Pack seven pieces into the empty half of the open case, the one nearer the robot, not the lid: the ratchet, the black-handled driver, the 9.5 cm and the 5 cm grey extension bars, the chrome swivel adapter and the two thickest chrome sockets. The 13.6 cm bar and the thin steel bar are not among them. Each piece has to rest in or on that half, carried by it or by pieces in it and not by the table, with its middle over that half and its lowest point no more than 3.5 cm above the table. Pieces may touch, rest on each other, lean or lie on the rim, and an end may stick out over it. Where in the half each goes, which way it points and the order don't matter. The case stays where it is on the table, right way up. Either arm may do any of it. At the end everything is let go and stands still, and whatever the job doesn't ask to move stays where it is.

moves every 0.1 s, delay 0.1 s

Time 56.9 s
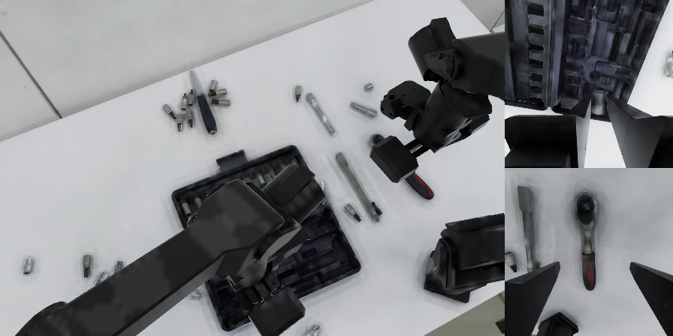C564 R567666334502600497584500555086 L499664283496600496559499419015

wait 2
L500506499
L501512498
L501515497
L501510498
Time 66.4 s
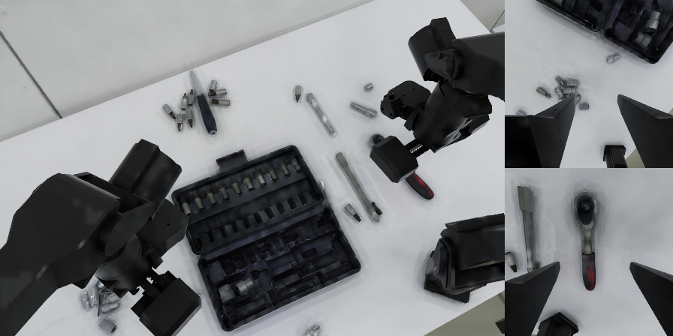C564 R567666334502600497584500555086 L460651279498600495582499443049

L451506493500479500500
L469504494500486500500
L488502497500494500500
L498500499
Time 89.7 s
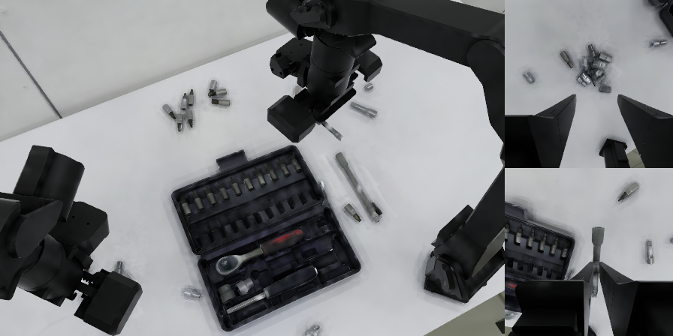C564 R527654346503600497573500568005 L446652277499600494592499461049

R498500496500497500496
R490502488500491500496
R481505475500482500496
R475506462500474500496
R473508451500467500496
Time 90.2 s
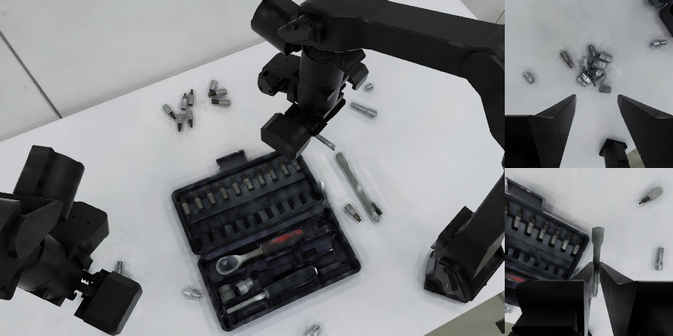C564 R521656336504600497556500583005 L446652277499600494592499461049

R475509443500463500496
R479510439500461500496
R485510438500460500496
R491509440501462500496
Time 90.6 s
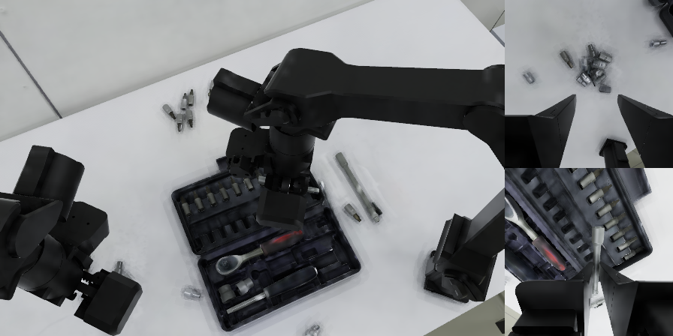C564 R513659312505600499505501600005 L446652277499600494592499461049

R497509445500465500496
R501508454500470500496
R503506466500477501496
R503504480500486501496
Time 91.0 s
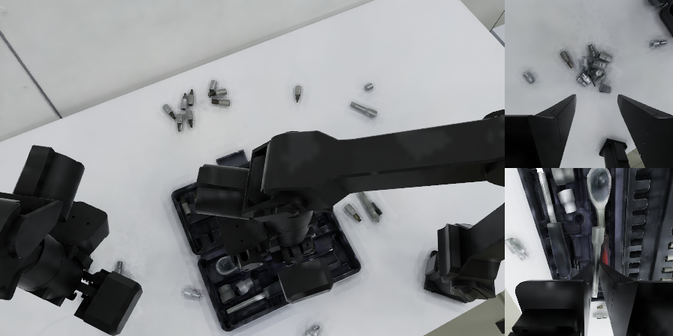C564 R514663293504600502461500592005 L446652277499600494592499461049

R501501492500495500496
hold
hold
hold
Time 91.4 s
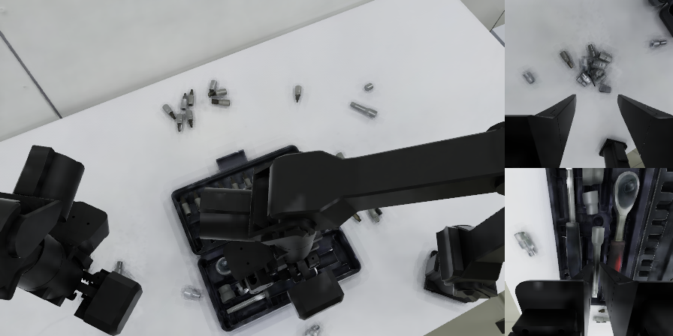C564 R514663292504600502459500591005 L446652277499600494592499461049

hold
R500506501
R499512501
R499516501
R500513501
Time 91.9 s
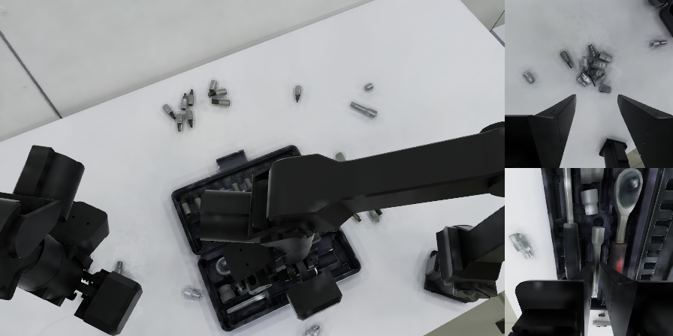C564 R514667292504600502459500591005 L446652277499600494592499461049

R500510500
R500506500500500500514
R500504500500500500511
R500500500500500500510
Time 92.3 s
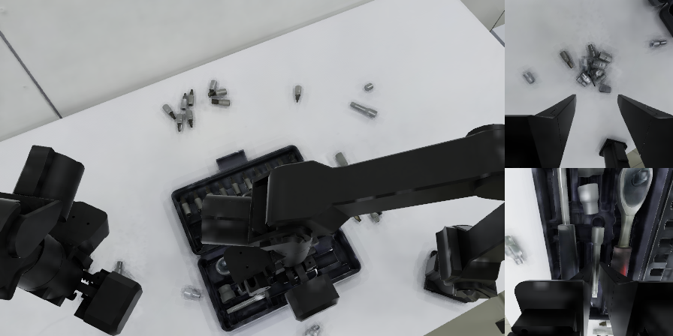C564 R514669292504600502459500591020 L446652277499600494592499461049

R500498500
R500485500
R501474500
R508468515500508500505
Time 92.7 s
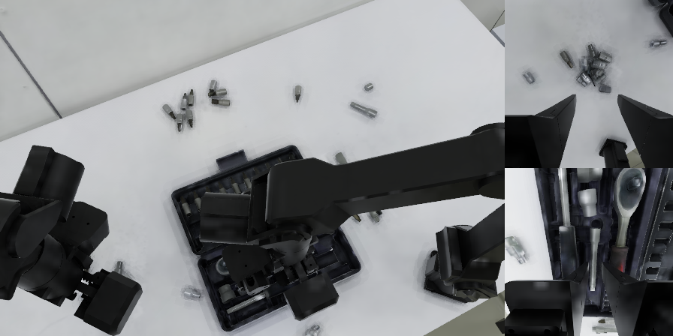C564 R514663293504600501461500592017 L446652277499600494592499461049

R516468529500517500505
R511481521500513501500
R504494506500504501500
hold
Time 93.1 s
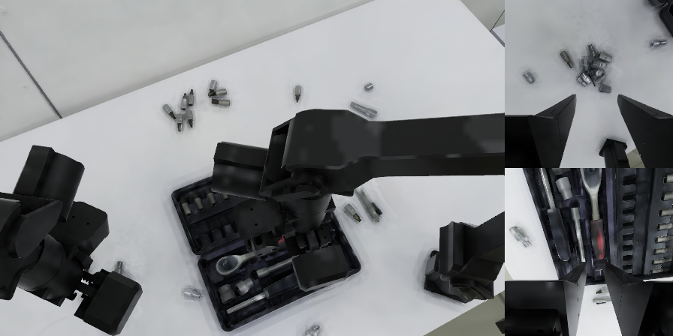C564 R517656299504600501473500596021 L446652277499600494592499461049

hold
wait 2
R500500503500501500500
R499500511500504500500
R498501523500509500500
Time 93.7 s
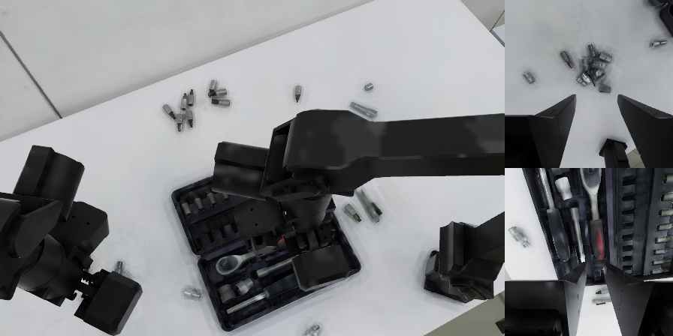C564 R517656302504600501477500597021 L446652277499600494592499461049

R499502535500513500500
R502503546500515500500
R508504554500518500500
R514505559500520500500
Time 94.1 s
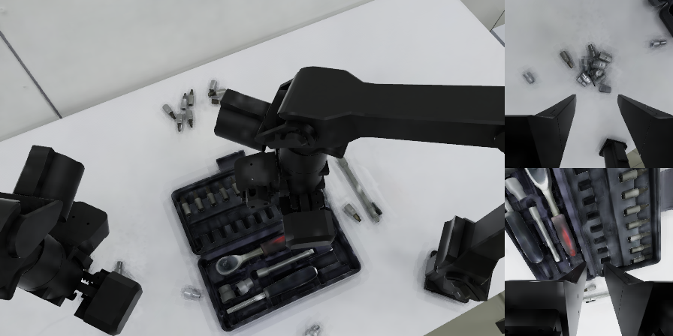C564 R519658321505600500500500600021 L446652277499600494592499461049

R522506563500521500500
R529507563500522500500
R536507560500522500500
R541507556500521500500
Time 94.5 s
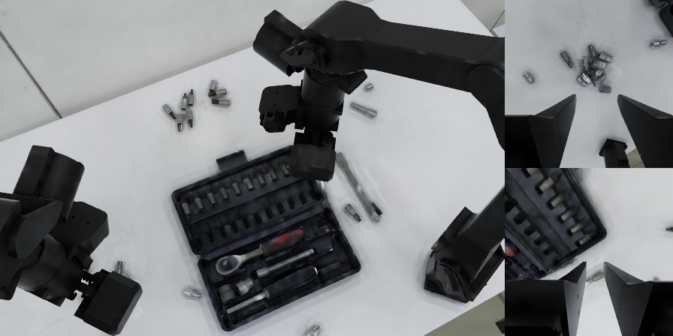C564 R531661346504600498530501595021 L446652277499600494592499461049

R544507549500519500500
R543507541500517500500
R538506531500514500500
R530504522500510500500
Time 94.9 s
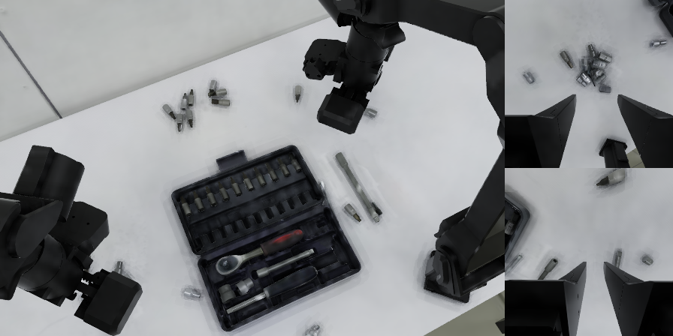C564 R545663360504600497549501587021 L446652277499600494592499461049

R518503512500506500500
R507501505
hold
hold
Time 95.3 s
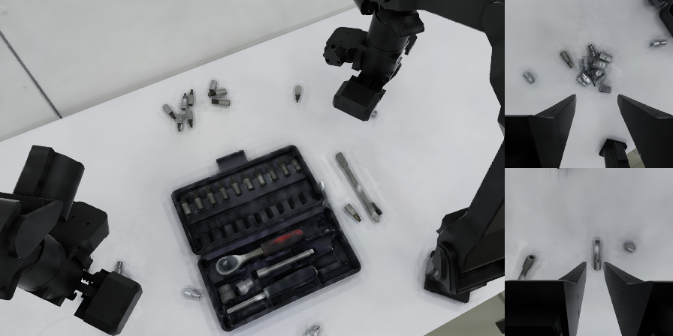C564 R550664363504600497554501584021 L446652277499600494592499461049

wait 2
R501506503500499500500
R502511504500497500500
R502510503
R500510501
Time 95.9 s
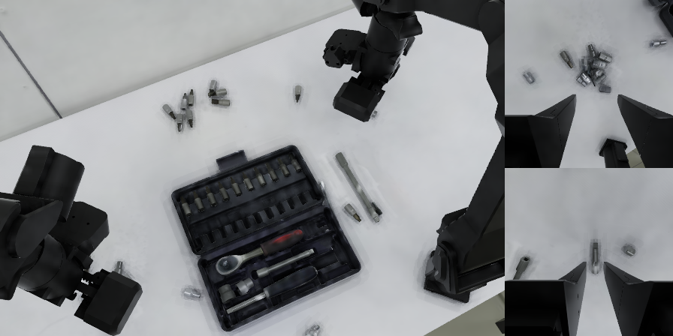C564 R550667364504600497551501586021 L446652277499600494592499461049

R500513500
R500515500
R500515500
R500512500
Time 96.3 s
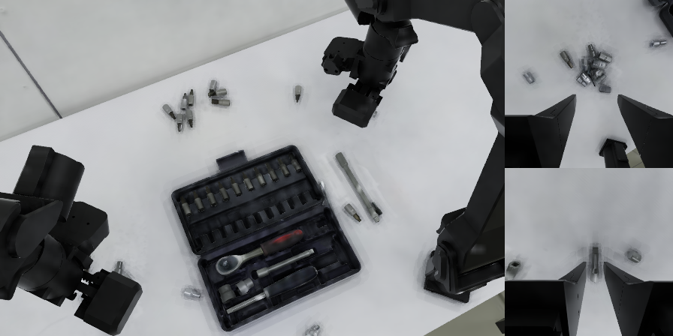C564 R550673364504600497551501586021 L446652277499600494592499461049

R500507499500500500480
R500502500500500500480
R501500500500500500492
R501500500500500500493
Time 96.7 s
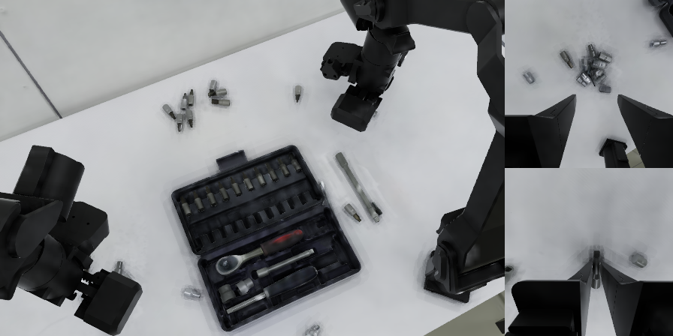C564 R550674364503600497551501586008 L446652277499600494592499461049

R500500500500500500493
hold
R500488499
R501476499
R496468489500505500493
R490468478500510500493
R485467464500508500493
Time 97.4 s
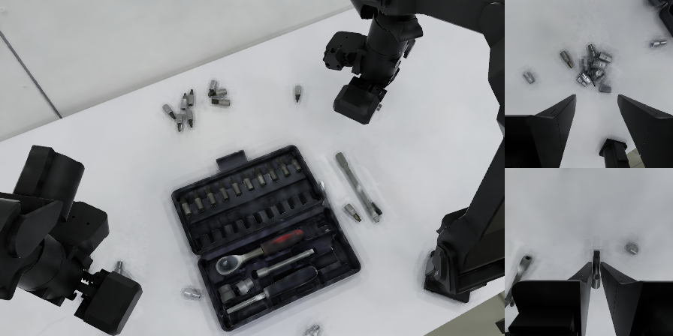C564 R548661358504600497558500582008 L446652277499600494592499461049

R483465457
R489479471
R497493490
hold
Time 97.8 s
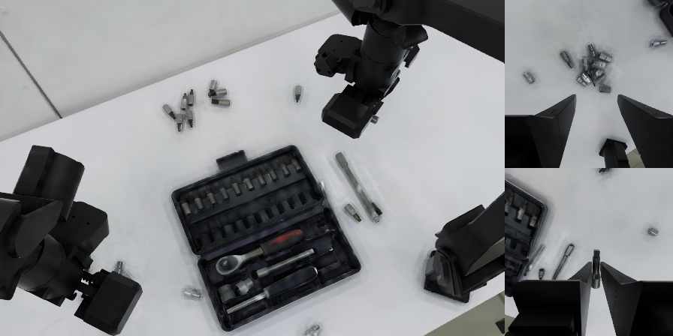C564 R544654349504600497559500581008 L446652277499600494592499461049

hold
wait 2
R496501497
R488503489
R478505476
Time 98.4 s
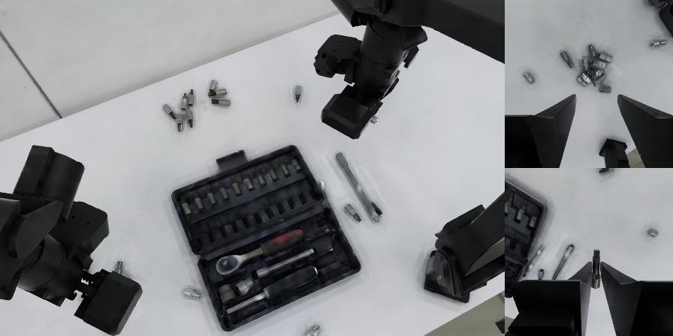C564 R542654348504600497558500581008 L446652277499600494592499461049

R471507464
R468508454
R470510447
R475511444
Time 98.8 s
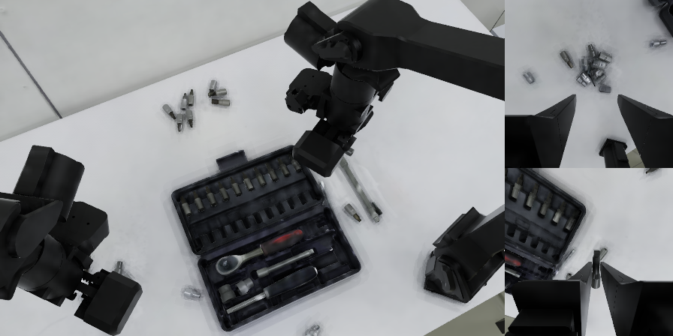C564 R531657330504600498558499581008 L446652277499600494592499461049

R482512444
R489512448
R495510455
R499508466
